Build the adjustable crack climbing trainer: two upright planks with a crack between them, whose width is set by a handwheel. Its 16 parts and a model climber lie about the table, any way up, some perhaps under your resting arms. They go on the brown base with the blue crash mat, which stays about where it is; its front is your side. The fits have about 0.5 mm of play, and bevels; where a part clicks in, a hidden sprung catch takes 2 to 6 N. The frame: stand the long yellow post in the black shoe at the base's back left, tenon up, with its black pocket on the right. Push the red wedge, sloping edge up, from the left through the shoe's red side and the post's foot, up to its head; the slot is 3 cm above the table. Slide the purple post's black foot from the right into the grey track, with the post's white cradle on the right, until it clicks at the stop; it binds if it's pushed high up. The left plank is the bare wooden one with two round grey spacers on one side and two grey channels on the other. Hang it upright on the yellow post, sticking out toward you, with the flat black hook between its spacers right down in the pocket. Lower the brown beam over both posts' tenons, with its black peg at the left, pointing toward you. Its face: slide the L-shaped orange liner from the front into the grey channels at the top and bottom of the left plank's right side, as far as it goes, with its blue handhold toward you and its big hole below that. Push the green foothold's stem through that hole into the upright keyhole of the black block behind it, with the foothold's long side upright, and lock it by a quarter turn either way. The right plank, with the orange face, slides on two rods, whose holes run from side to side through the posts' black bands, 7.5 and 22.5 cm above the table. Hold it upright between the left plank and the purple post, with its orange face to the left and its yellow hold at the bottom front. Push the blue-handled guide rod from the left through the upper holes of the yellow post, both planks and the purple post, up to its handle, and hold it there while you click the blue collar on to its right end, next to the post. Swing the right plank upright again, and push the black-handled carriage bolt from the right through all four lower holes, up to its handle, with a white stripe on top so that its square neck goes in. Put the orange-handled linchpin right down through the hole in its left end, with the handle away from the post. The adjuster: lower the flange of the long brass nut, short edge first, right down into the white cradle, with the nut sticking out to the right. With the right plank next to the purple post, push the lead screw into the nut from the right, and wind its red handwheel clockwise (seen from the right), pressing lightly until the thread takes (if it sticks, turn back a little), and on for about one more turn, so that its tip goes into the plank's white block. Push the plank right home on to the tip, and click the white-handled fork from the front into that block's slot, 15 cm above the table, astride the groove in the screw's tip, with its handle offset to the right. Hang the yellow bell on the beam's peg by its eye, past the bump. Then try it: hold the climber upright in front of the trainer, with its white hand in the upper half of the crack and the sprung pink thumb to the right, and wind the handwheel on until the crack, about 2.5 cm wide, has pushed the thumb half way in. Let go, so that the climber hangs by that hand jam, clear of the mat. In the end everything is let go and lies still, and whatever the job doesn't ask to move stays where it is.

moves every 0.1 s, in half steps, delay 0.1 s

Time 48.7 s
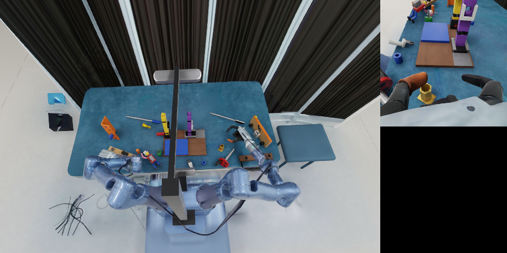C562 R557784385408540502500494600049e602730285 L376801355510596525406501535036e388721319

L496496504
L496496502
L498496502
hold
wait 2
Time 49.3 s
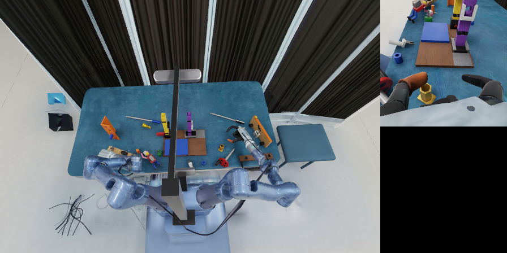C562 R557784385408540502500494600049e602730285 L375801355510596525406500535036e387720319

L502484500498498496490
L504466502499498490490
L514444507495494480490
L524434507491492473490
L539432512494492468490
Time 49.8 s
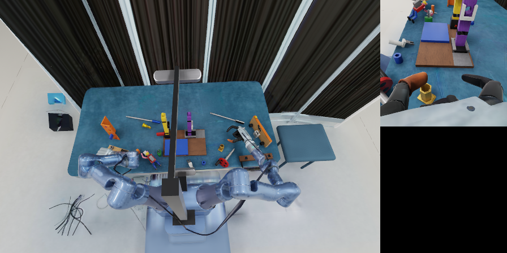C562 R557784385408540502500494600049e602730285 L378791356521596521406514531036e383711318

L547438513494492466490
L557448511494494464490
L564454509494494464490
L568464508494494464490
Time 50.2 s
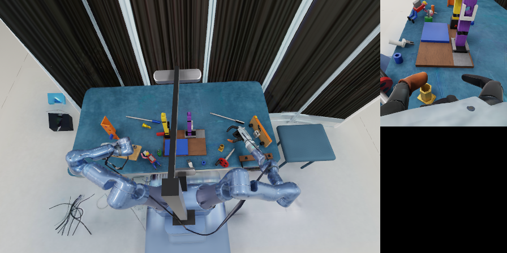C562 R557784385408540502500494600049e602730285 L390781357543588517411539526036e380699316

L566470508494494466490
L546482507497496476490
L550484507497496478490
L562484503496498472490
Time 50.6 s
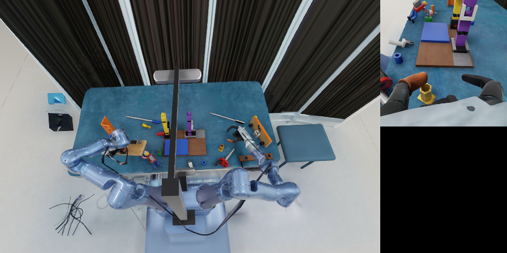C562 R557784385408540502500494600049e602730285 L401776358559579516420556521036e379695316

L556486507497498476490
L554490507497496476490
L566490506496498472490
L566492506495500474490
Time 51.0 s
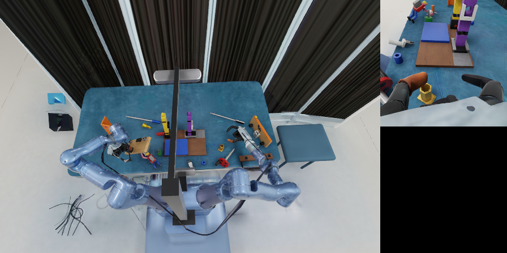C562 R557784385408540502500494600049e602730285 L412773359572568514431570518036e379695316

L566494508497500474490
L574496508498498472490
L572496508495498474490
L570498508495498474490
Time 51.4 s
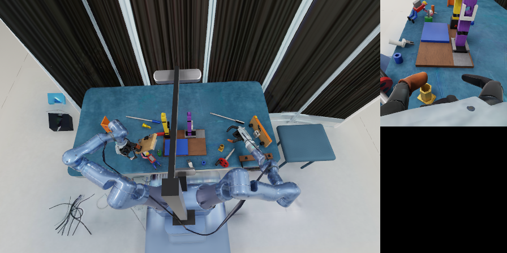C562 R557784385408540502500494600049e602730285 L425772360582555513443581516036e380698318

L575498512496500472490
L576500510496500472490
L575500514498498472490
L577502516496498472490
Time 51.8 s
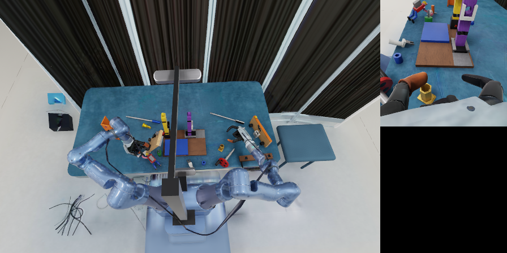C562 R557784385408540502500494600049e602730285 L438772363590541513458590513036e383703321

L579502518496498472490
L577504524496496472490
L577506528495496474490
L576504532495496474490
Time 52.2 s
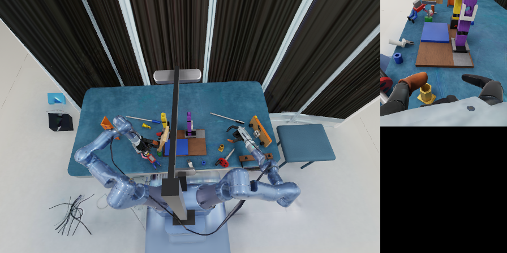C562 R557784385408539502500494600049e602730285 L452774367596525514474596509036e387710324

L568506540495492474490
L555508549493488476490
L547508551495488478490
L534504532497492484490
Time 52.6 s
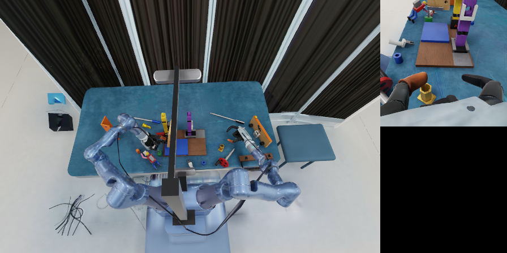C562 R557784385408539502500494600049e602730285 L462775376598511519488599505036e392715328

L517504527497492488490
L508504531497492490490
L506502534499490490490
L509500527498492492490
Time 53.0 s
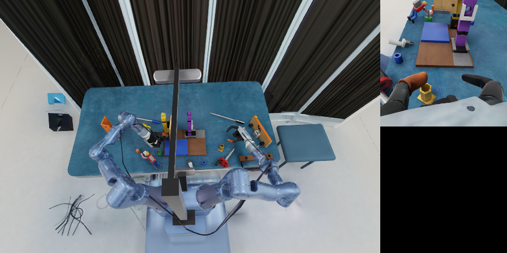C562 R557784385408539502500494600049e602730285 L463777382597506524493600503036e396717331

L509500521498494494490
L507502514498496494490
L503502512498496492490
L501504514498494492490
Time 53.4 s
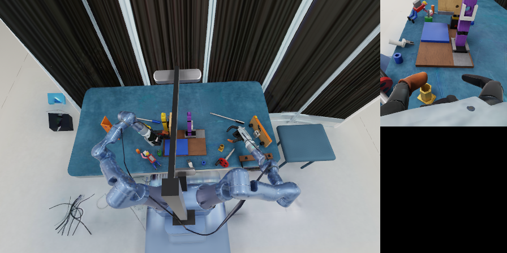C562 R557784385408540502500494600049e602730285 L463778385596504527496600501036e397718332

L501504514498494492490
L501504512500496494490
L504502508
L506498504
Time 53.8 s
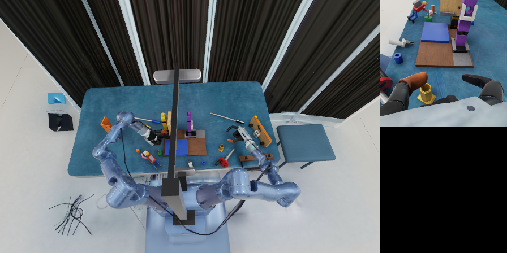C562 R557784385408540502500494600049e602730285 L462779387596502529498600501036e398719331

L506498502
L506496502
L504496502
L504498502
L504498502
hold
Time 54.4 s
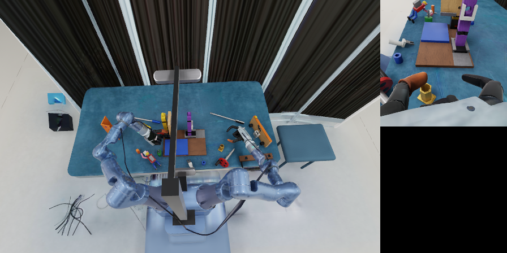C562 R557784385408540502500494600049e602730285 L463779387596501529499600501036e398719331

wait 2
L500502500
L498506500498498500490
L494510502
L494512502500496500490
L496512500
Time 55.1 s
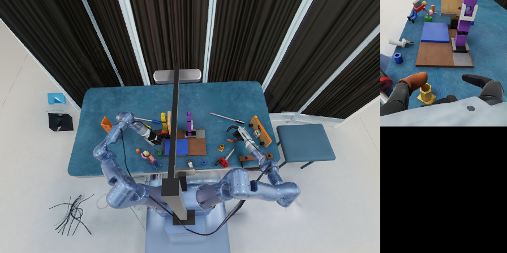C562 R557784385408539502500494600050e602730285 L462780387595500531500600500036e398720331

L496512498
L498512498
L498514498
L498514500
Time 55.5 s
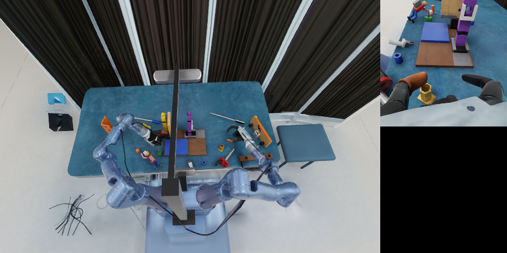C562 R557784385408539502500494600050e602730285 L462782387595500531500600501036e398721331

L496514500
L496516498
L498516498
L496518498
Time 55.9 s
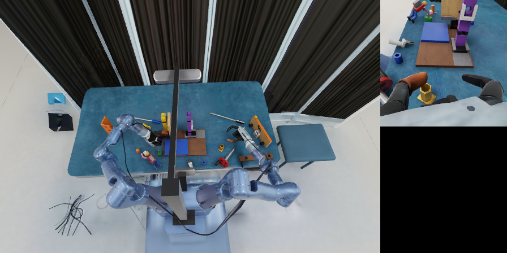C562 R557784385408539502500494600050e602730285 L462783387595499531500600501036e398722330

L500500500500500500490
hold
hold
hold
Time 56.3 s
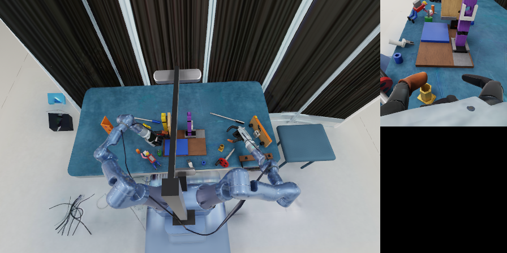C562 R557784385408539502500494600050e602730285 L462783387595499531501600501036e399722330

hold
L496502500498502502490
L496502500
L496504498
L496508498
L498508500
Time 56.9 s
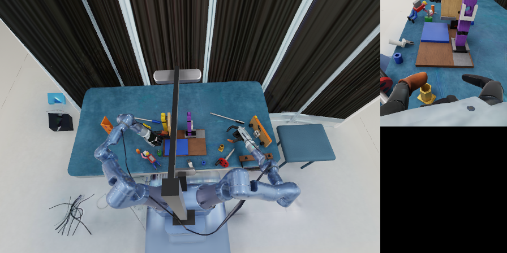C562 R557784385408540502500494600050e602730285 L462784387595500530500600500036e399722331

L500512500
L500516500
L500514500
L500514500
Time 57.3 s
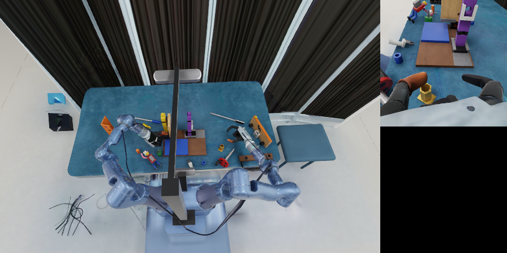C562 R557784385408539502500494600050e602730285 L462786387595500530500600500036e400723331

L500514498
L500514498
L500512500
L500512500
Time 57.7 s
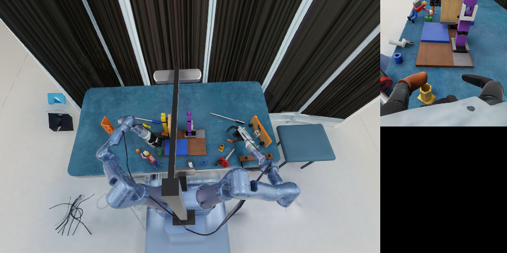C562 R557784385408539502500494600050e602730285 L462789387595500530500600500036e400724331

L500508500
L500506498
L496508498
L494510496
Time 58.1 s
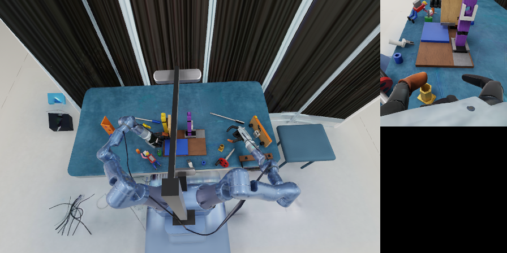C562 R557784385408539502500494600050e602730285 L462790387595499530500600501036e401725331

L490512495
L488514493
L490514493
L490514495
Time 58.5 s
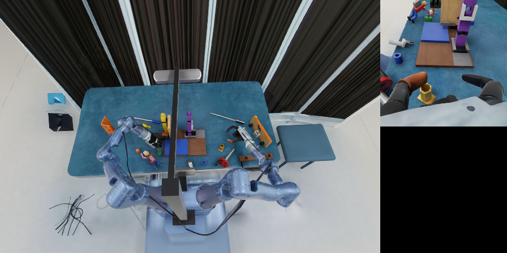C562 R557784385408540502500494600050e602730285 L462790387595498530502600501036e400725330

L500500500500500500490
hold
hold
hold
hold
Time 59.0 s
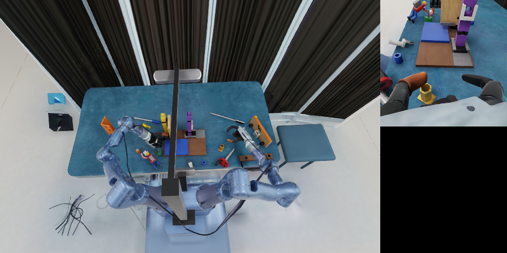C562 R557784385408540502500494600050e603729285 L462790387595498530502600501036e400725330

R527506489500500494500 L498502500500500500526
R555514479501500490500 L498502500500500500526
R555516479499502490500 L500502500500500500521
R551510477499500486500 L488500495500500500507
R558508473499498482500 L478500493500500500505
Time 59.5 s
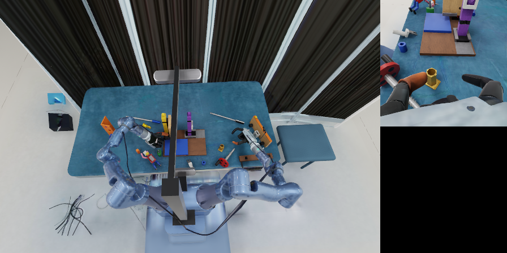C562 R567786381411546502500494600050e604726284 L461790387595498530502600502049e400725330

R572512470499498478500 L470500492500500500505
R543508480499498486500 L482498495
R541506482499498484500 L468496496502502502500
R553506475499498476500 L450494493504504506500
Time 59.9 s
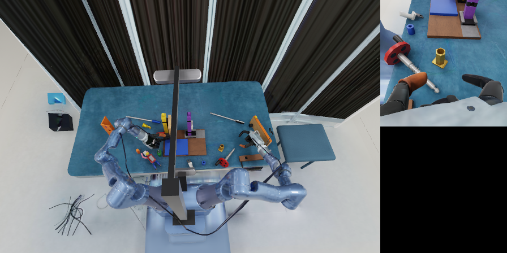C562 R577789377417556501498495600050e605722281 L457790385596498529501600502049e397725328

R566508474499500474500 L438496495504502508500
R561506475499498474500 L434488494504502508500
R559506477499498474500 L430480496503500510500
R559506477499498474500 L428478496505500512500
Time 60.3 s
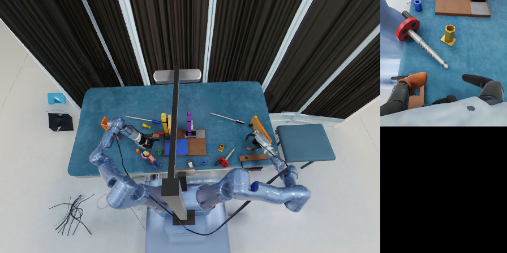C562 R590790372430571500496496600050e606718279 L444788384596503528495600505049e392722324

R559508475500498472500 L433478482509502511500
R561510475500498470500 L434480470510502507500
R553510479499500476500 L446484471508504504500
R555514479497500474500 L473490486
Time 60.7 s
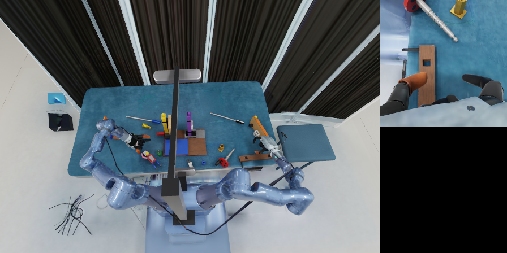C562 R601793367444583499494497600050e606715276 L431784380596507526490599511049e386719319

R561518477498500468500 L494494496
R551514481499500476500
R541520484499500482500
R537526488499498480500
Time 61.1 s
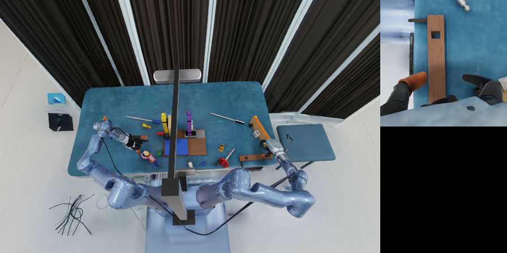C562 R612797363461592498493499600050e606715274 L430784379596507526490599512050e385718317

R535526488499500482500
R529520490499500486500
R522520493501500490500
R514520499500500494500e492524502
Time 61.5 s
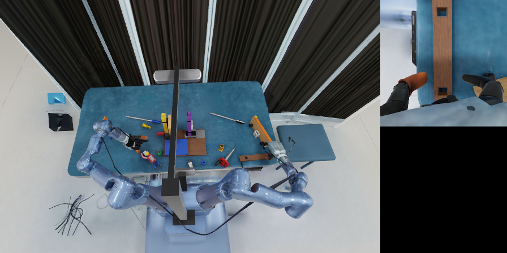C562 R618801361471596497493501600050e605718273 L430784379596507526490599512050e385718317

R506518500
R506512500500498496500
R506510500
R504510502500500496500
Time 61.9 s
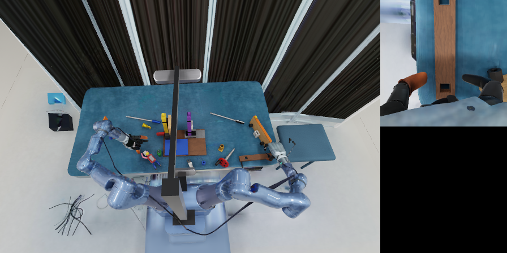C562 R620805361473596497493501600050e604722274 L430784379596507526490599512050e385718317

R504512500
R506510500
R504506500
hold
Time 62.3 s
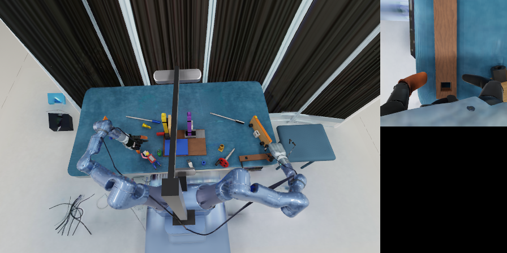C562 R621807361474597497493501600050e603723275 L430784379596507526490599512050e385718317

hold
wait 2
R504512504
R506526506500498500500
R504530506
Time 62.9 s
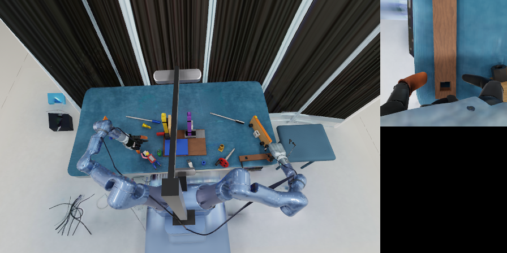C562 R622809361475597497493501600050e603725277 L430784379596507526490599512050e385718317

R502526504
R502520502
R500516500
R500512500
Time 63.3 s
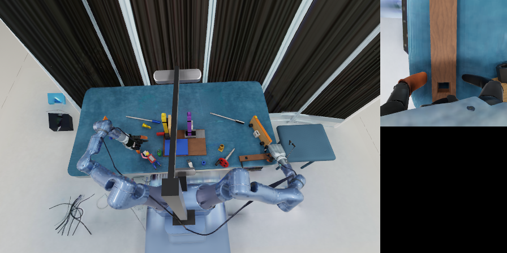C562 R623813362475597497492501600050e602729281 L430784379596507526490599512050e385718317

R500510500
R500506502500498500460
R498502500500498502460
R498500500500500502471
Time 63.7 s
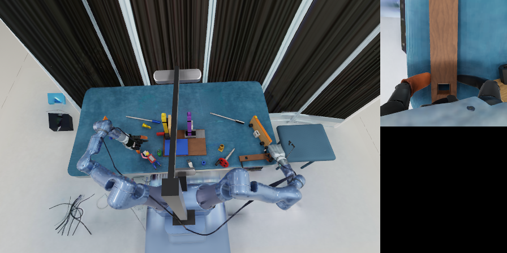C562 R623815362474597497491501600035e602730282 L430784379596507526490599512050e385718317

R498502500500500500470
R498500500500500500470
R498494500
R498486500
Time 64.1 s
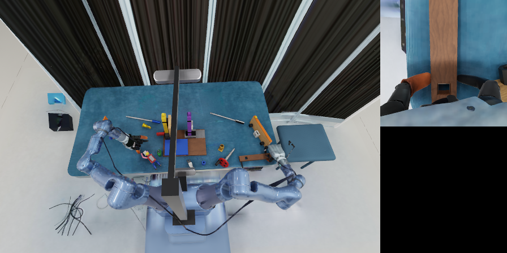C562 R622814362474596497491501600035e602729282 L430784379596507526490599512050e385718317

R504470498
R506460496
R506474496
R504492498
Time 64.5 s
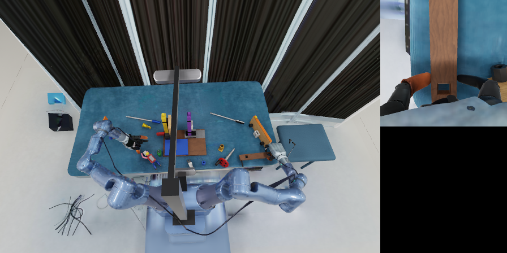C562 R622809362474596497491501600035e603726279 L430784379596507526490599512050e385718317

hold
hold
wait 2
R496482500
R490466501
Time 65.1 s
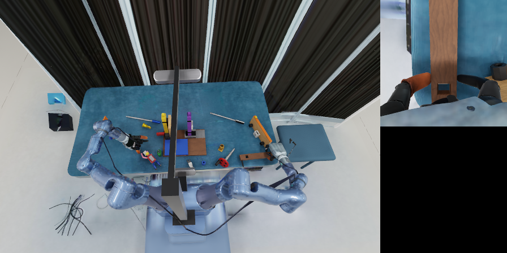C562 R622807362474596497491501600035e604723277 L430784379596507526490599512050e385718317

R472446506500502498490
R457434510498504498490
R439426517496504498490
R435428518494504498490
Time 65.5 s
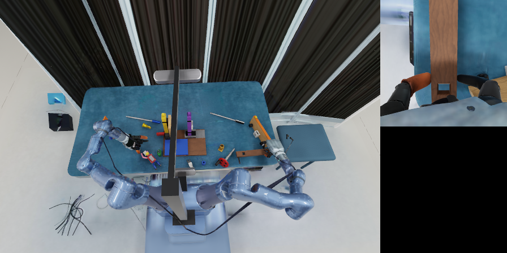C562 R612795364474596496493503600035e606713272 L430784379596507526490599512050e385718317

R427430524492502498490
R429432524490502497490
R422436528490498497490
R420438530490496497490
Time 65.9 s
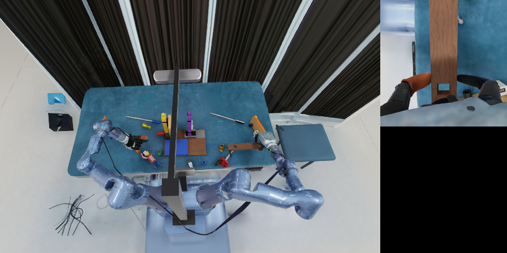C562 R595781370474596490493509599035e608697275 L430784379596507526490599512050e385718317

R418438532490496499490
R418440532490496499490
R416442533490494499490
R414442535490492499490e469404592
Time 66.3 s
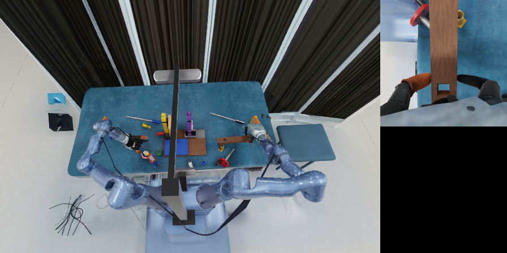C562 R578768376473595482490516598035e607681289 L430784379596507526490599512050e385718317

R426448532492494500490e462418580
R438456529496492498490
R443464525496496502490
R463478516
